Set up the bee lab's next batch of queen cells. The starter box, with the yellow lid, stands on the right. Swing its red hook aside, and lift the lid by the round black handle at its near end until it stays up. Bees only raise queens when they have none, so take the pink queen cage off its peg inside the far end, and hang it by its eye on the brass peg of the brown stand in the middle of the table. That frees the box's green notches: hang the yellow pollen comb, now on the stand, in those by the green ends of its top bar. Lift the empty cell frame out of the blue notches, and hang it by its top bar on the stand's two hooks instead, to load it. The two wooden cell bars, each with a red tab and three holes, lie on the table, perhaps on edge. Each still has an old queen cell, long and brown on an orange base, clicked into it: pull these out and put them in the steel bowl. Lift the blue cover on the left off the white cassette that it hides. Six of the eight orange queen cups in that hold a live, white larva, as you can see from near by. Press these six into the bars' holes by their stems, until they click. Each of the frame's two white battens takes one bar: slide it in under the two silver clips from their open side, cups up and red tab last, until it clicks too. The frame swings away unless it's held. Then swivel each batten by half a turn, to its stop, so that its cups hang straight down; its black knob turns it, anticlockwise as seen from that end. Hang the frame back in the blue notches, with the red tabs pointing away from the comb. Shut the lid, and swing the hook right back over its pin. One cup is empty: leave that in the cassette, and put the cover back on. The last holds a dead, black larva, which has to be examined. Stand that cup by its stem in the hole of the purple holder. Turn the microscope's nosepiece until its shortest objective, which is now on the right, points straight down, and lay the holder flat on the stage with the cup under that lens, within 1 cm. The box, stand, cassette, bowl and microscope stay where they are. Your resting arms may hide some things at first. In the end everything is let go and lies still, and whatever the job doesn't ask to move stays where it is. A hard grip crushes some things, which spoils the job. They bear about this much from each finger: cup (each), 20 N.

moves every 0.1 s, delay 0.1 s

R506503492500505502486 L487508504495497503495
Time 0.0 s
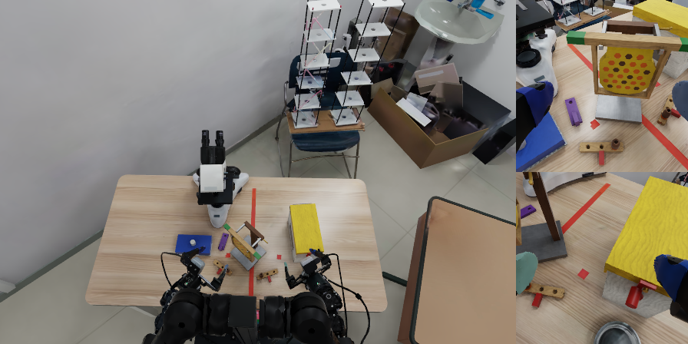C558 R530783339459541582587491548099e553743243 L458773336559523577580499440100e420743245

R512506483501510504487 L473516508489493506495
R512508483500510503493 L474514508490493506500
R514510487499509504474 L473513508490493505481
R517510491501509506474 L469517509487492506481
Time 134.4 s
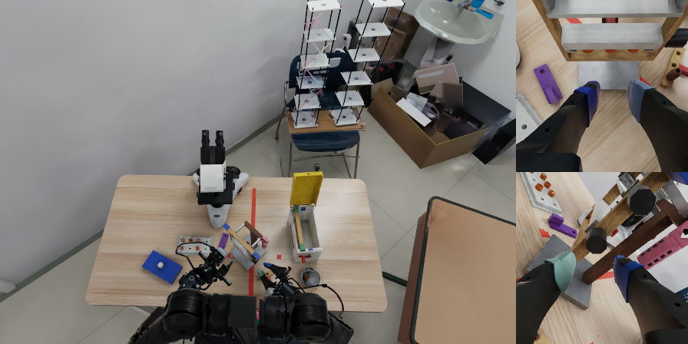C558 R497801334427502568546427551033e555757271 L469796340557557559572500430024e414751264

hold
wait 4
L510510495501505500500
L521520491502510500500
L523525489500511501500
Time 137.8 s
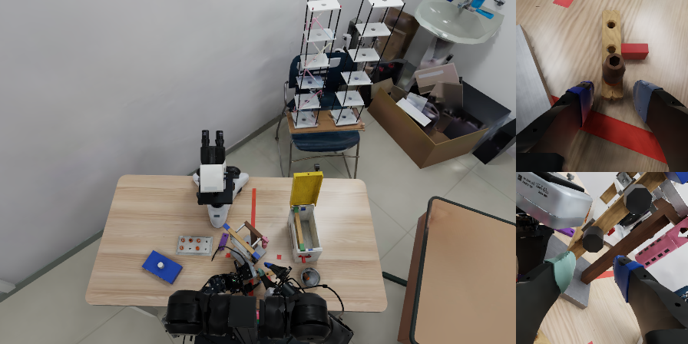C558 R497801334427502569546427551033e554757270 L497828329578557528534501406033e431764281

L500500501500501501466
L500500501500501501466
L500500501500500500481
L499500500500500500483
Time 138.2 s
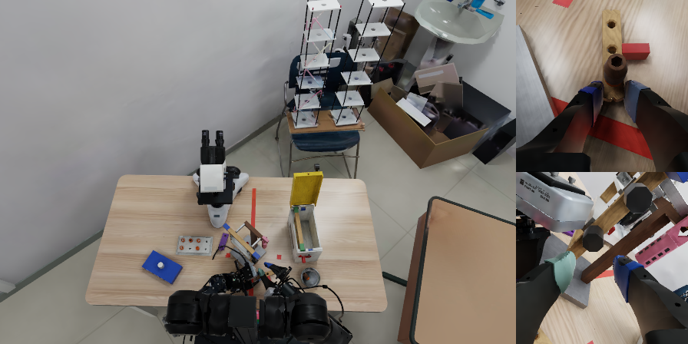C558 R497801334428502569547428551033e553757269 L497828329577557528533501406017e432764281

L500500500500500500483
L500501500500500500483
R515500500 L499494499
R530500499 L498487499
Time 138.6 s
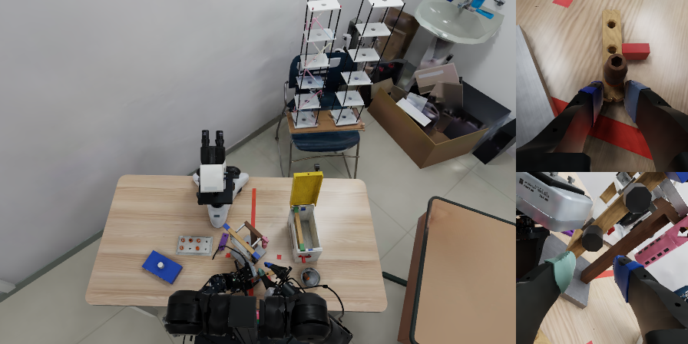C558 R497800334427501569547428551033e554757269 L497828329577557528533501406017e431764281

R527503500 L500488499
R513505500 L493490498500501499490
R502502500 L487490496500502498490
L474493496502503498490
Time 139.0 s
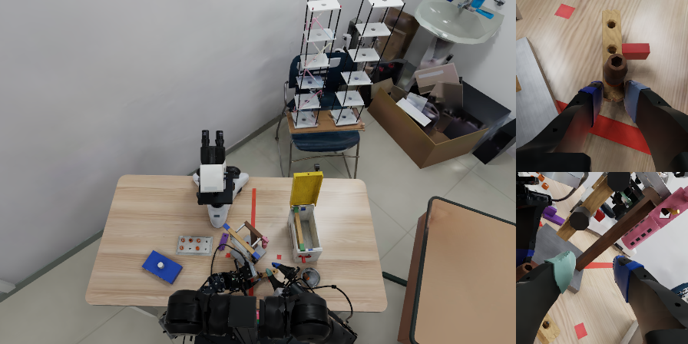C558 R504801334427502569546427551033e556756268 L496824329578557526531502405017e428763280

Re496502495 L467495495502505497490
Re495502494 L474499496501503499490
L474499498500502500490
L471495499501503498490e480487507
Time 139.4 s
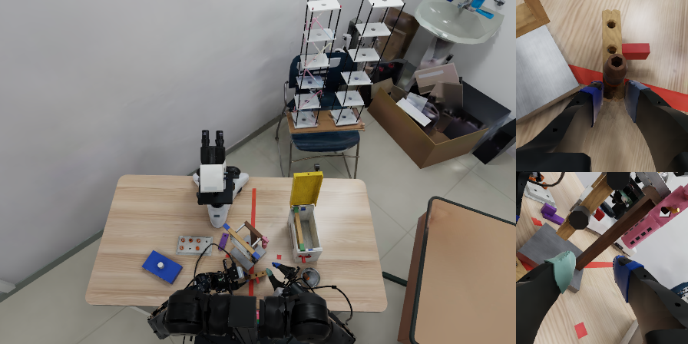C558 R504801334427502569547428551033e555756267 L485822327581554523526502403017e421759280

L470498501e480487509
L470500501500502501490
L469498499
L470500500499501500490
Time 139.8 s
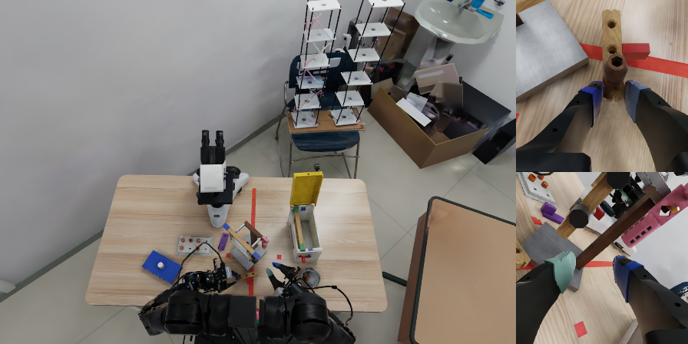C558 R504801334428502569546427551033e555756267 L474821327582553520523502403017e414755282

L469501501499502501490
L467500502499502501490
L469502503499501502490
Re496501495 L469505503499502502490e494492514
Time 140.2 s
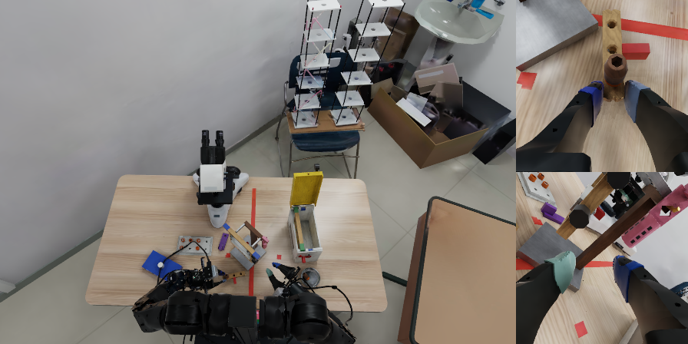C558 R504801334427502569546428551033e555756267 L461821327582554518520501402017e411751285

Re496501495 L468506502499504502490e497494519
L470506504500503504490
L480509504500502503490
L488513502500503501490
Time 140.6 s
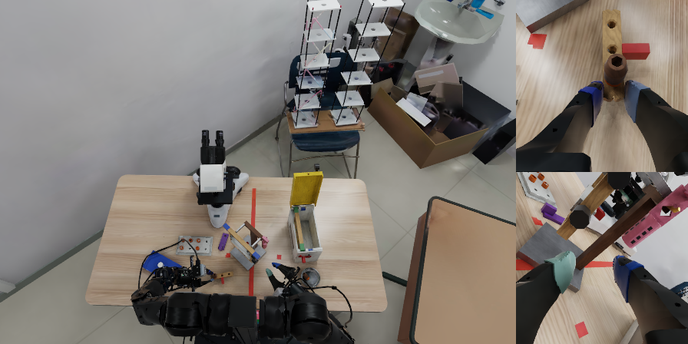C558 R504801334428502569547428551033e554757266 L450823328581557513516501401017e410750290

L493514502
L496511502
L499506501
hold
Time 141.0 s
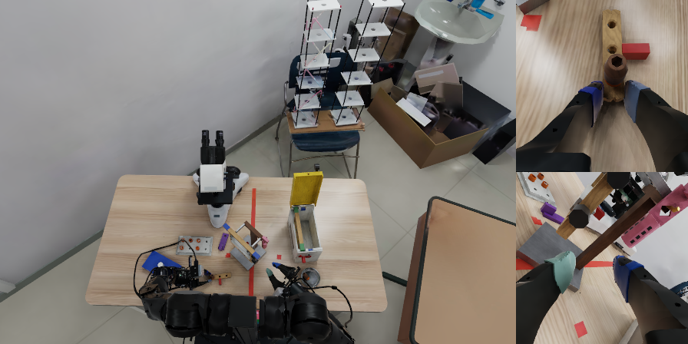C558 R504801334428502569546427551033e554757266 L448828328581557511514501401017e414752294

L499500501501500500516
L499500500501500500516
L500500500500500500513
hold
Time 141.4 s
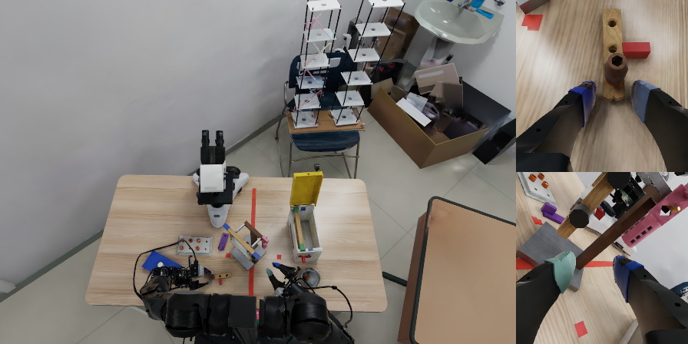C558 R504801334427502569546427551033e554757266 L448828328581557512514501401031e415753295

hold
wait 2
L492487499
L484474498
L486480498
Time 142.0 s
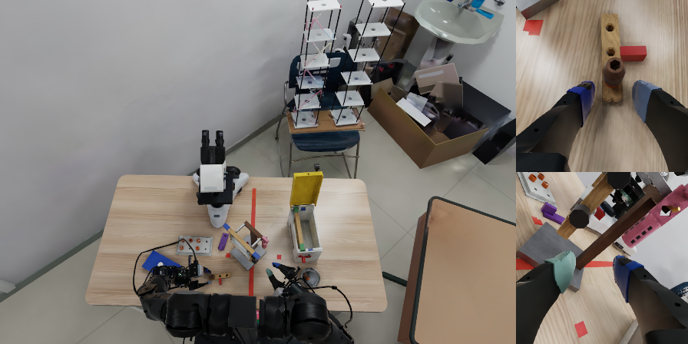C558 R504801334427502569546428551033e554757266 L446825328581557511513501401032e412751293

L495491495499492501500
L501495494498484500500
L496495490497481501500
L496496491498481502500e487483480
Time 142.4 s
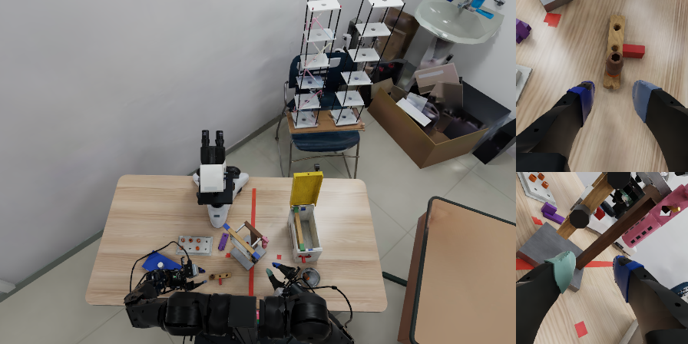C558 R504801334427502569546428551033e553757266 L443821327578559523528500404032e406745286

L499496491498481501500e489484483
Re496501496 L500498489497482502500
Re496501496 L501499489496481501494
L501497493497481501494
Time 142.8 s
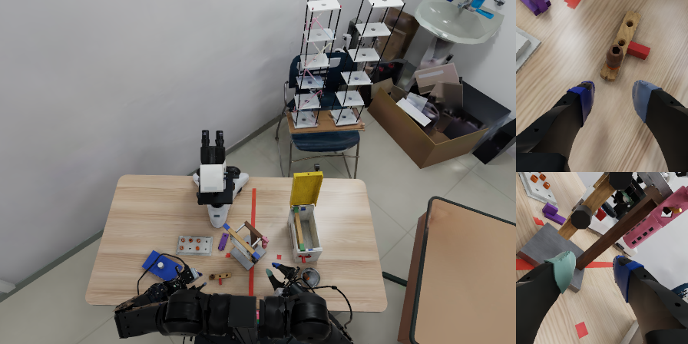C558 R504801334427502568546427551033e553757266 L442820325567562542554499416031e402740278

L502499493496481501500
L504500493496481501500
L505500493497481501500
L506500494497480501500
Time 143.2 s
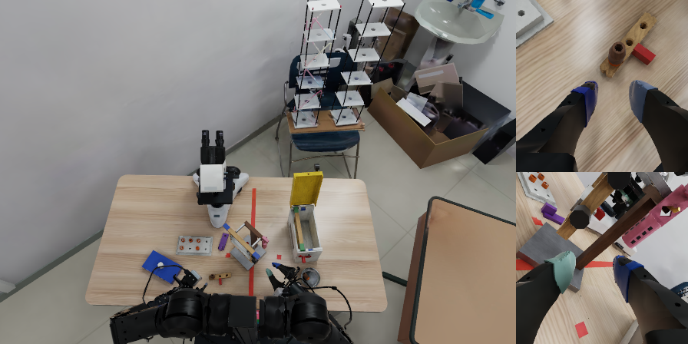C558 R504801334428502569547428551033e553757265 L442820323551565556575498434027e401738273

L508501494496480500500
L509501495497481500500
L510502496497481501500
L511502497496480500500
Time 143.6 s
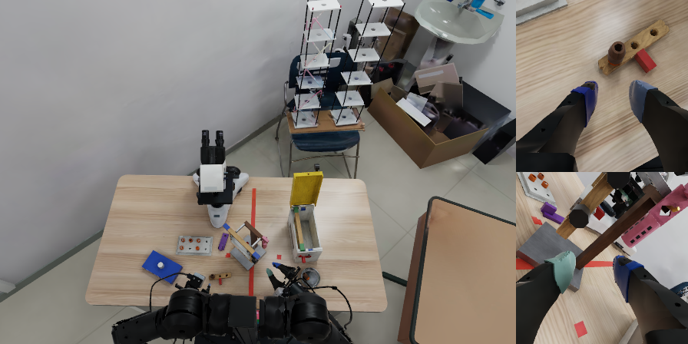C558 R504801334427502569546427551033e553757265 L444820322532569565590498457027e403740268

L514502498497480500500
L515502500498480501500e524520481
L516503500497481501500e529521480
L513502500497482501500
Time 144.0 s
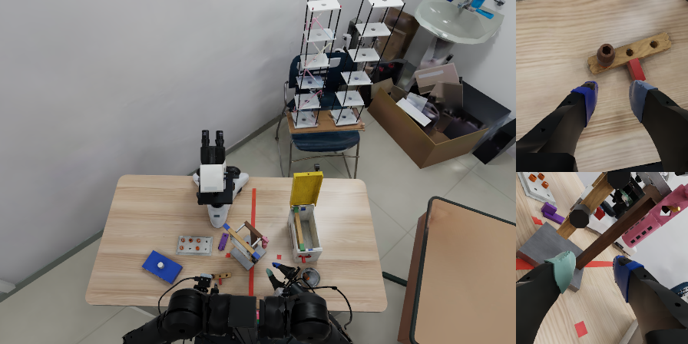C558 R504801334427502569546428551033e552757265 L449821322512572569599499484027e410747263

L508501501498487500500
L507501501499491500500
L506501501499492501500e522509487
L508501501499493501500e526509485
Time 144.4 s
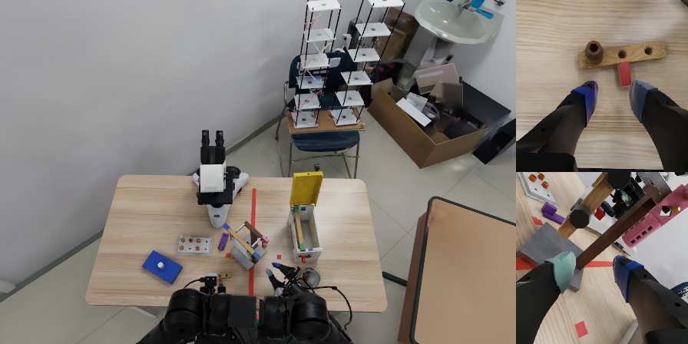C558 R504801334427502569546428551033e552757265 L453822322499573568600500501027e419753259

L505503498498491500500
L504504497498492501500
L503503499499494501500
L500503497499496500500
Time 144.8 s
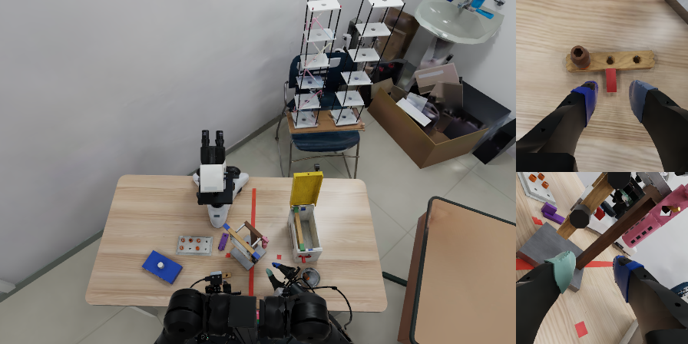C558 R504801334427502569546428551033e552757265 L457822323493573568599500511027e427756255

L497502497
L498501497
L499501498
L499501498
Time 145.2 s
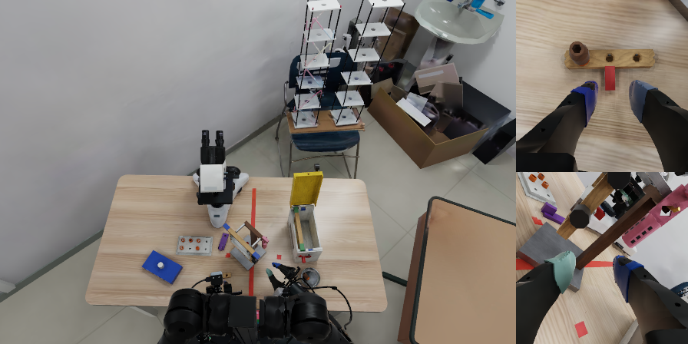C558 R504801334427502569546428551033e552757265 L457822323491574567599500513027e430756254

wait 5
L499508504
L499517507
L499516509500499500500
L500511507e519506499
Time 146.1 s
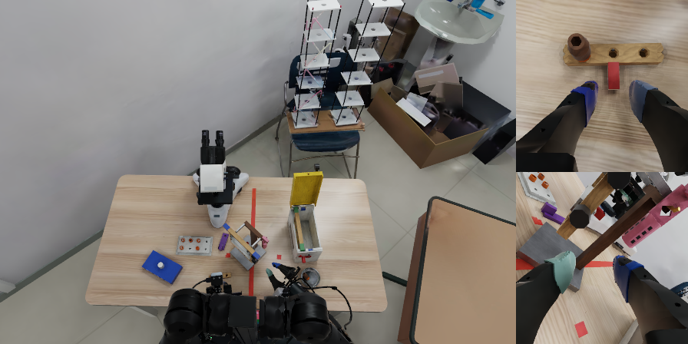C558 R504801334427502569546428551033e552757265 L456827323490574566599502513027e432757255

L501505505e516502495
L499503500
L499502498499500500473
L500500500500500500473
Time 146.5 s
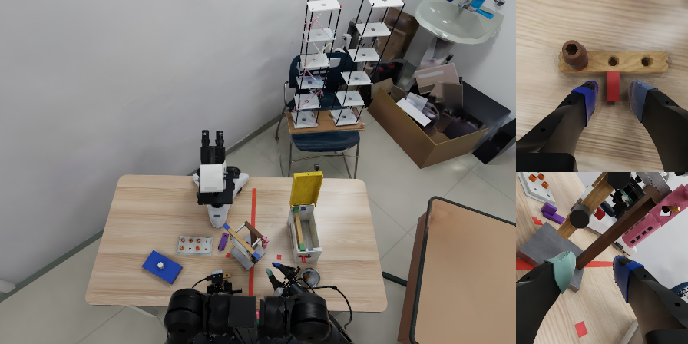C558 R504801334427502569546428551033e552757265 L456828325490574567599501515020e436759254

L501500500500500500487
L501500500500501500492
L501500500500501500492
L500500500500500500492
L500491499
L500483498
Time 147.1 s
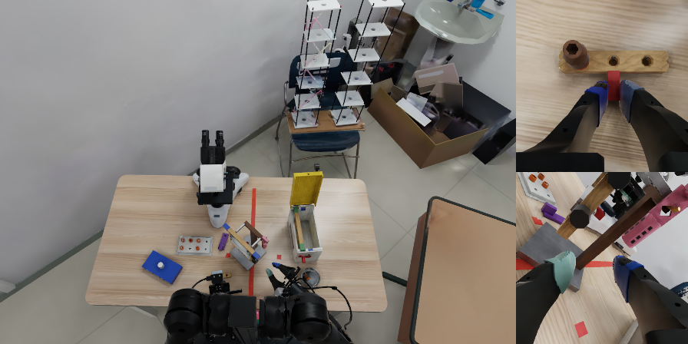C558 R504801334427502569546428551033e552757265 L456828325489574566599501515009e436758254

L507484500500508500492
L515490501500516499492e498495493
L518494502501520500492e499496495
L516497501501518500492
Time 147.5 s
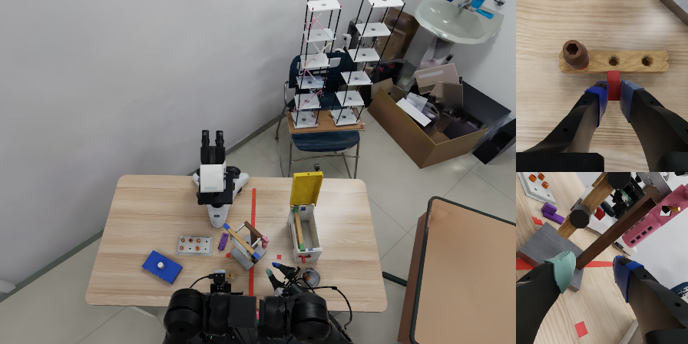C558 R504801334427502569546428551033e552757265 L460824325500574567600501499009e433757253

L516497502501520500492
L517497502500520500492
L518495505501520500492
L519495504501521499491
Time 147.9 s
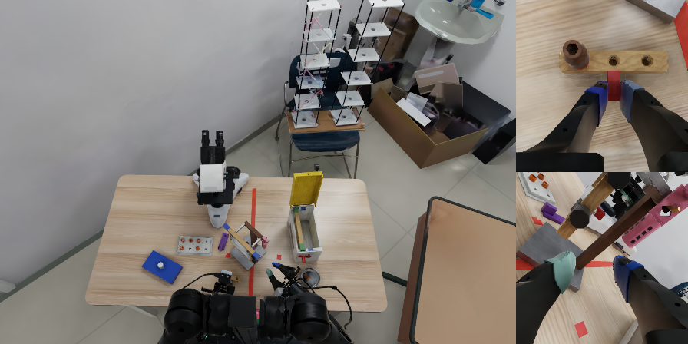C558 R504801334427502569546428551033e552757265 L466824324517575564596501472009e429756254

L518495503501521499491
L517495503501520500491
L518495503501520500491e494502512
L519496502501521500491
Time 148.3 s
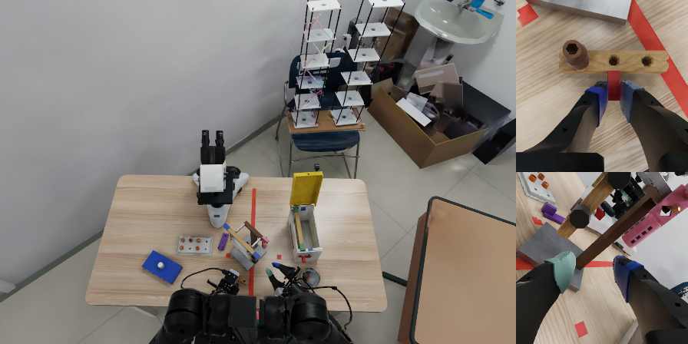C558 R504801334427502569546428551033e552757265 L473823323536575556584501446009e424756260

L518497502501520500491
L518498502501520500491
L519501500501520500491
L519502499501521500491
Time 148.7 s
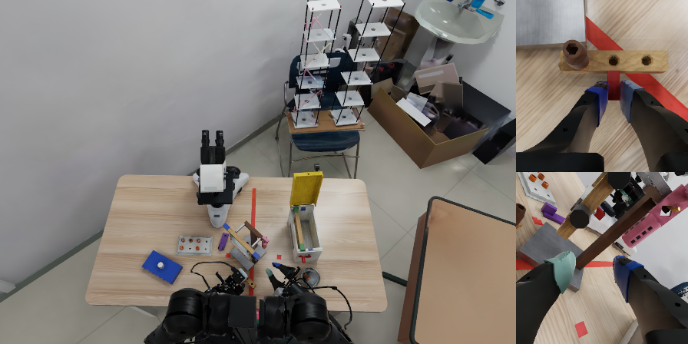C558 R504801334427502569546428551033e553757265 L481822323550575543565500424009e422758266

R498507498492498500500 L520503498501521499491
R495513497485495499500 L521504499501520499491
R494514496483494499500 L520508499501517499491
R496512496483494498500 L520510499501516499491
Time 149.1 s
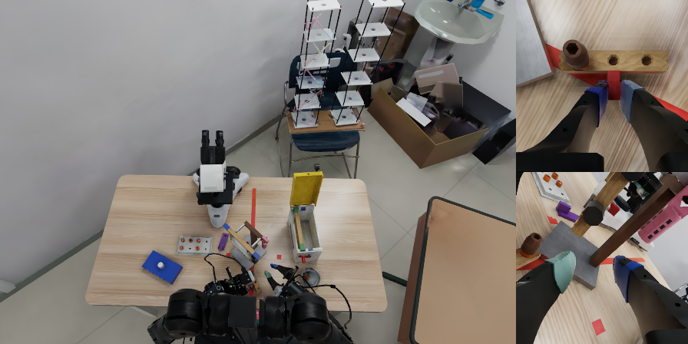C558 R503805333425511565545436563033e553756266 L489824321561575527540500409009e423760273

R496510497483494499500 L511512499500509500491
R496509497483493499500 L504511502
R496508498483493498500 L500507501
R496508499483493498500 L501502501
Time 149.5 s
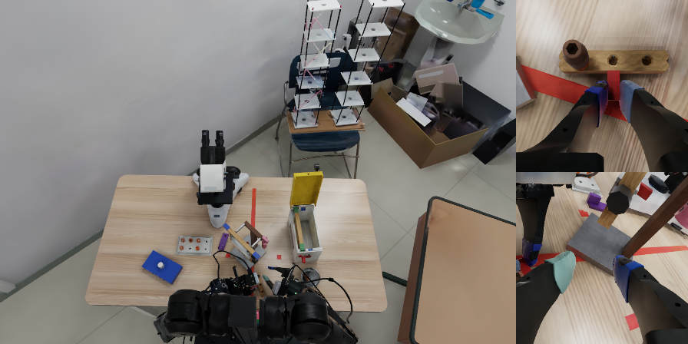C558 R500810331420527553538455581033e556755268 L492828320564574520530500405009e426762277

R495508498483494499500
R495509498483494499500
R496509498484494499500
R498509500486495498500
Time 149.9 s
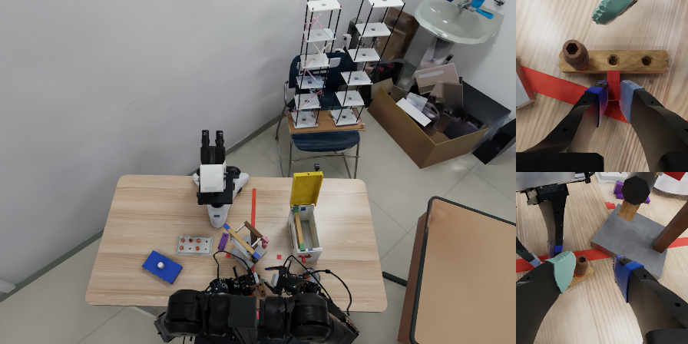C558 R498813329416539537530477593033e557755272 L493829320564574520530500405009e426762278

R498508500489496498500
R498507500491496499500
R497507499491497500500
R497508499491497499500
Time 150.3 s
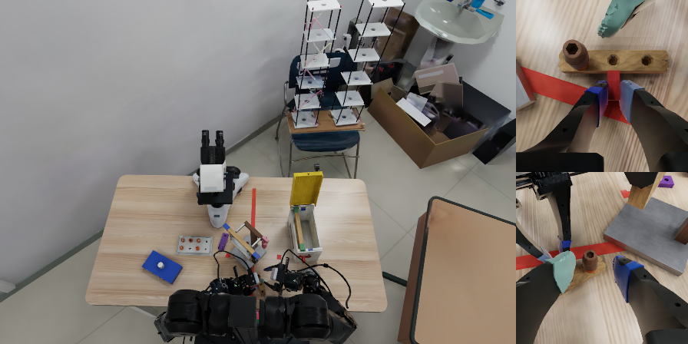C558 R497816328414545525524492597033e557756276 L493829320564574520530500405009e426762278

R497508499491497499500
R498504501495498499500e503497514
R500502502e506496510
R503503499
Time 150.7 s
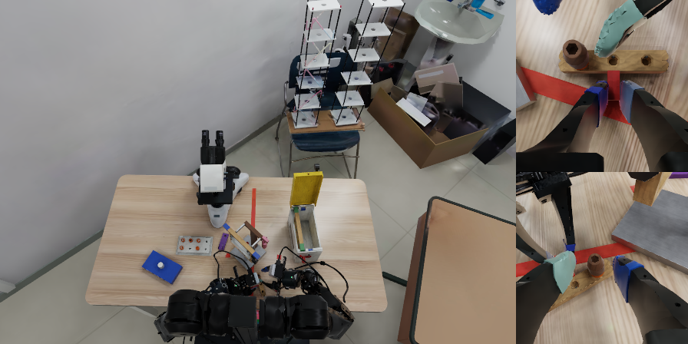C558 R495818328413546518522502598033e556757280 L493829320564574520530500405009e426762278

R504502501
R503501501
R503501501
R502501501
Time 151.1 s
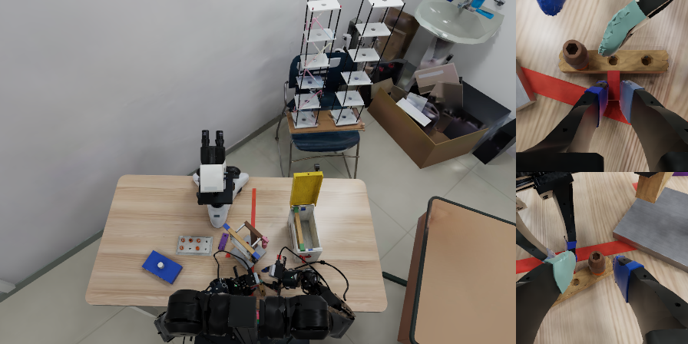C558 R496818328414547518521502598033e556756281 L493829320564574520530500405009e426762278

hold
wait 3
R497507501
R493514502
R490514501501500501500
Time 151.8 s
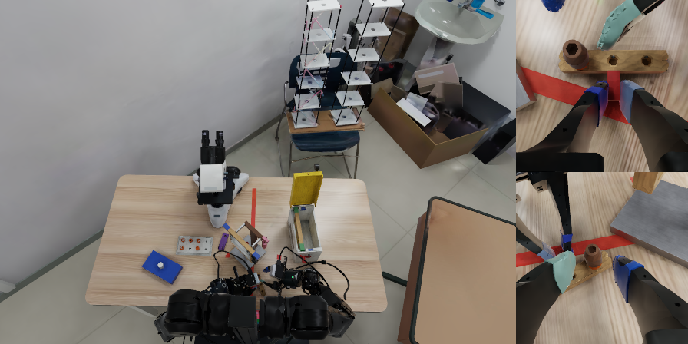C558 R496820328414549518521501598033e556756282 L493829320564574520530500405009e426762278

R491509501
R496505500
R497502501e501499505
R497500500500500500466e501499504
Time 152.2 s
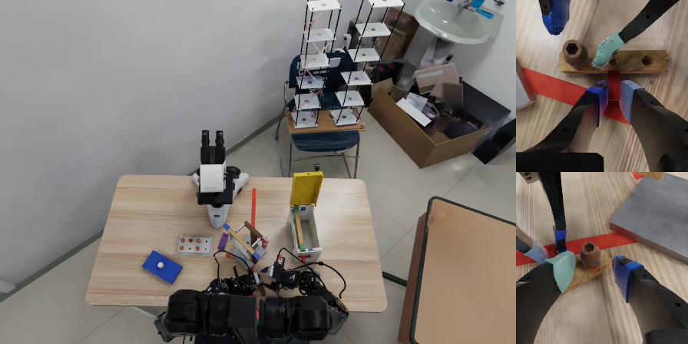C558 R494824329414548519522500598033e553758284 L493829320564574520530500405009e426762278

R498500499500500500466
R500500499500500500481
R500500500500500500484
R500500499500500500484
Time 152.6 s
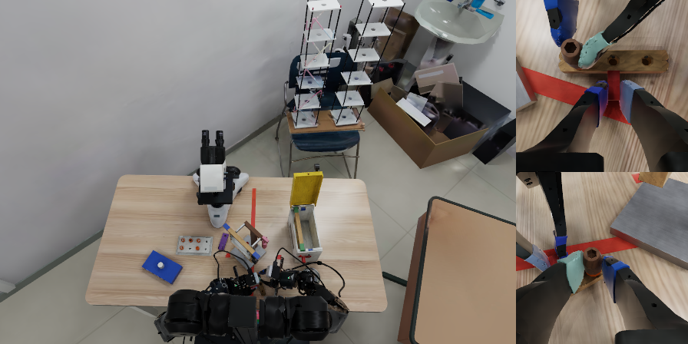C558 R493824329414547519521500598016e553758285 L493829320564574521530500405009e426762278

R499500499500500500484
R500498499
R500495498
R501492499
R500490499
R500482500
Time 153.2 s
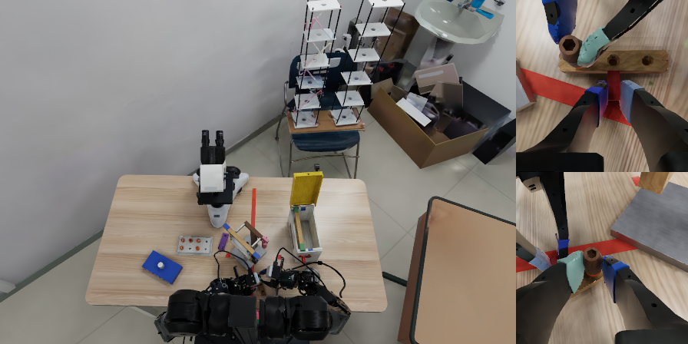C558 R494822329414547519521499598016e555757284 L493828320564574520530500405009e426762278

R500476499e519486498
R512476493499503495490e528479491
R523482485499505489490
R521486484499505491490
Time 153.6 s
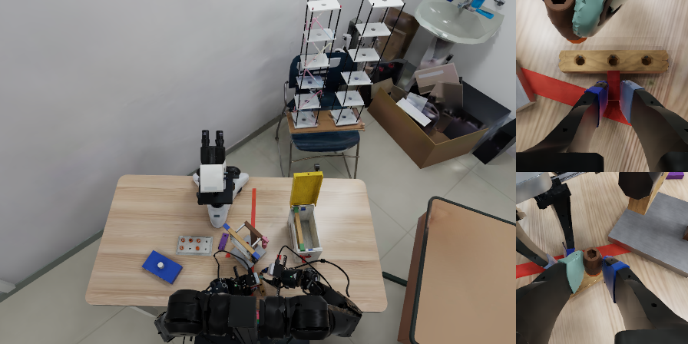C558 R497814328418552522525500597016e562751281 L493829320564574520530500405009e426762278

R523488488498505491490
R530490492497506489490
R529492495498504490490
R528494498497504491490
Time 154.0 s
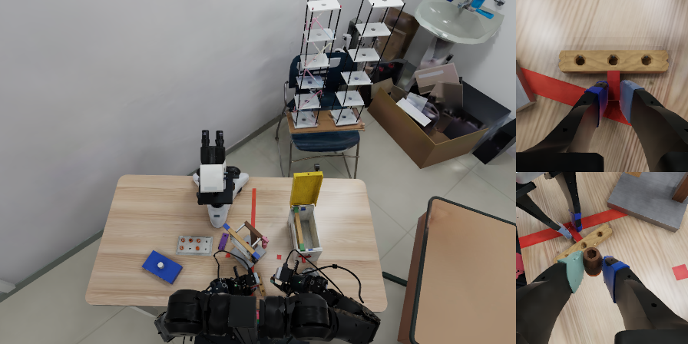C558 R509810323428565526533499594016e571741275 L493829320564574520530500405009e426762278

R532496500496505490490
R532498501497504491490
R531500502496504491490
R534502503495505491490
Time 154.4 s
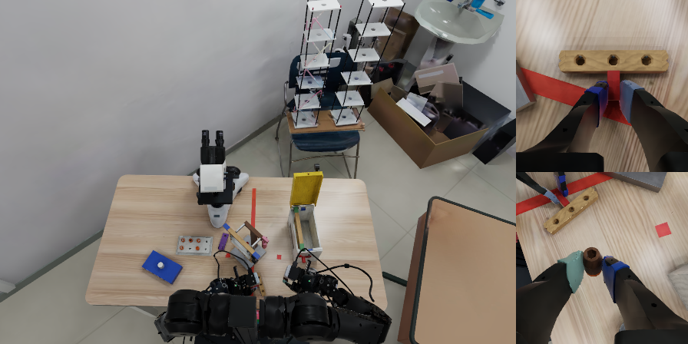C558 R521809323439574526539499592016e575734274 L493829320564574520530500405009e426762278

R532501505496504492490
R533503505496504491490
R533504505495505491490
R531503506496505492490
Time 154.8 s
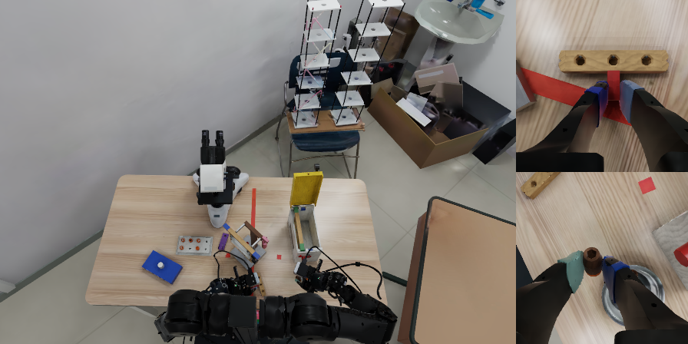C558 R534810324449583524545501589016e577729275 L493829320564574520530500405009e426762278

R519501505498503495490
R515501504498503496490
R516502503498503496490
R517502504498503496490
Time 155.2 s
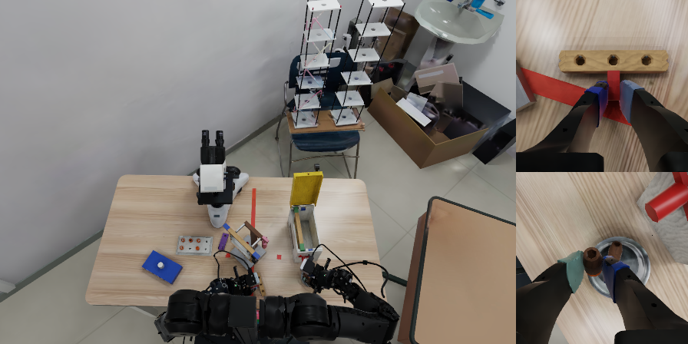C558 R541811325457587523549501587016e578727275 L493829320564574520530500405009e426762278

R514501503498502497490
R511501503499502497490
R510501502499502497490
R509501502499502498490e501496505
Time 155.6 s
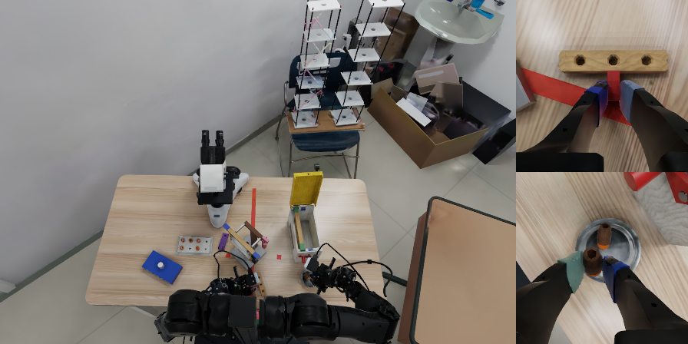C558 R546812325461589522552501586016e578727276 L493829320564574520530500405009e426762278

R510500503499502498490e501496505
R510501502499501497490
R506501502
R503501500
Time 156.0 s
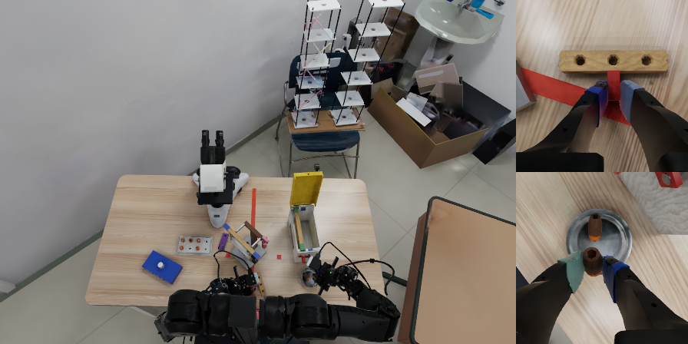C558 R550812326464591522553500585016e578726277 L493829320564574520530500405009e426762278

hold
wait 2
R498510500
R496519501
R494522501
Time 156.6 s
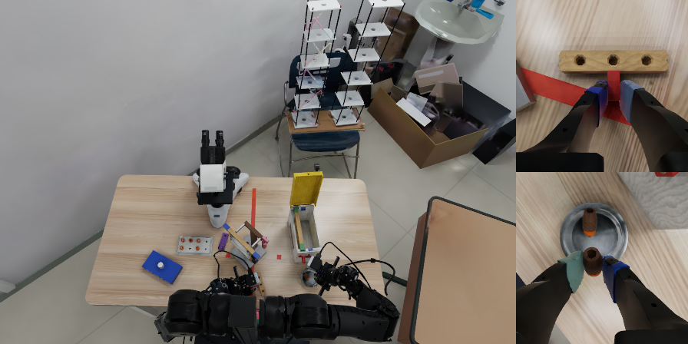C558 R551814327466591522553499585016e578727277 L493829320564574520530500405009e426762278

R495521501499501502490
R498516502
R498513501
R498507500500500500515
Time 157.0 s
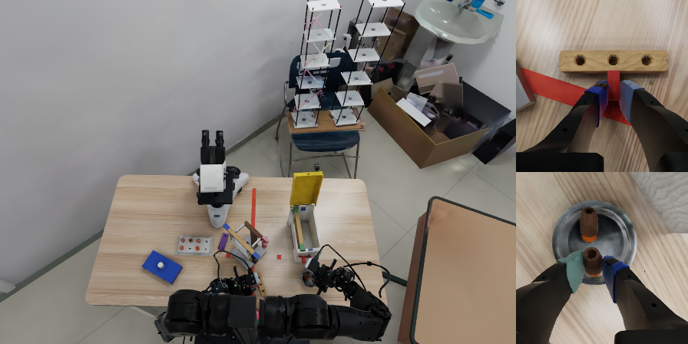C558 R550822327465591522554501584016e575734278 L493829320564574520530500405009e426762278

R497503500500500501515
R498500501500500501511
R498500501
R498500500
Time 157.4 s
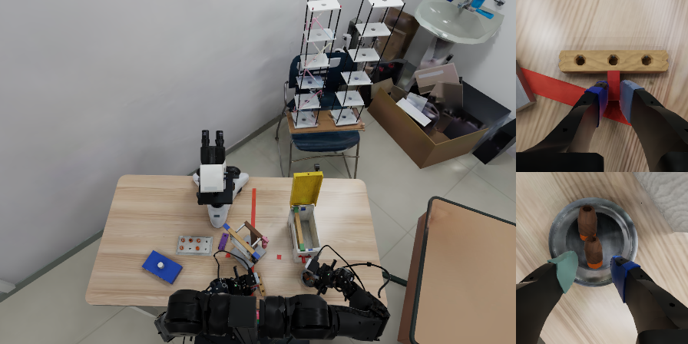C558 R550823327465591521554501584029e575735278 L493829320564574520530500405009e426762278

R498501500
R498501500
R499492500 L499492500
R501484500 L499485499
R504474499 L490480504501499500491
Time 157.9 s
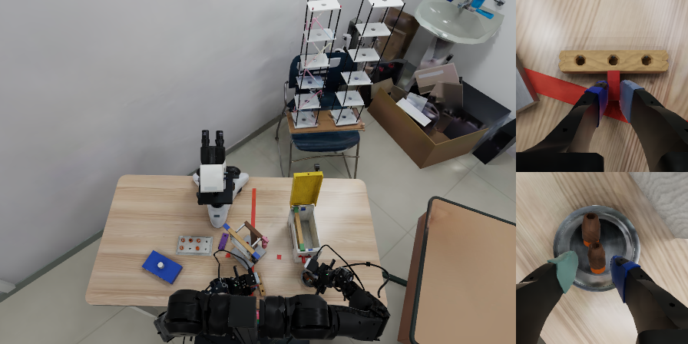C558 R548821327463590521554502584029e575734278 L493827321563574521530501405009e425761278

R507468498 L479479507
R504478499e508476502 L468484510501496500491
R503493500 L466489510501495499491
L474494505500496499491
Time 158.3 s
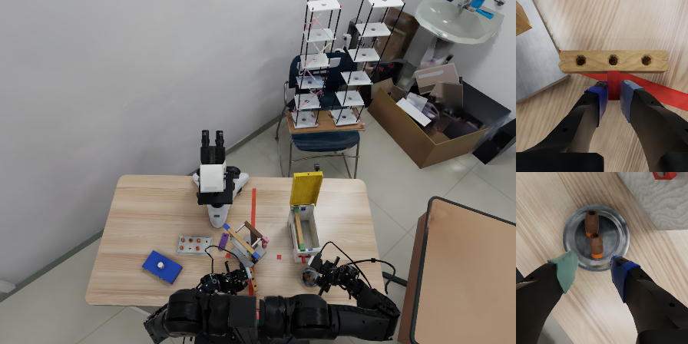C558 R550813326464591521554501584029e579726277 L483820324562574524533502406009e418757276

L473496505500496500491
L470497505500495499491
L470499504500495500491
L470501504499495499491
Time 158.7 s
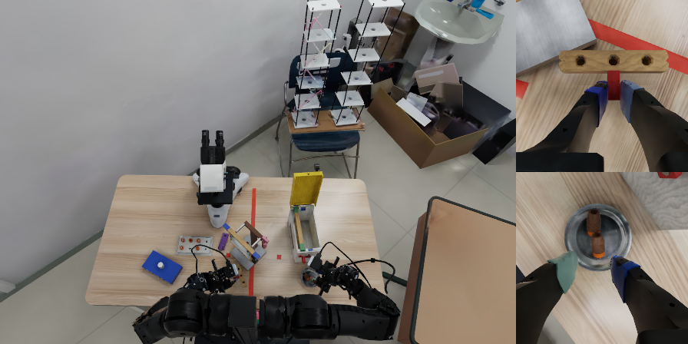C558 R550813326464591521554502584029e579725278 L472819327561574528539503408009e412753275

L467502504499494499491
L468504504499494501491
L469504503499494500491
L467505504499493499491
